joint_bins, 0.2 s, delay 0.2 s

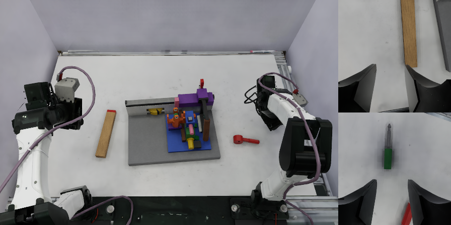R joints -3 96 62 -42 37 64, 319 -405 72, 16 -61 -78, -96 -29 3, 47. L joints 13 62 62 -53 15 19, 262 333 204, 63 -12 -77, -19 -98 0, 44. Camera -168 9 954, 52 0 -86, -1 -100 0

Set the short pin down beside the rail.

127 130 126 131 127 127 137 128 129 128 128 128 128 127
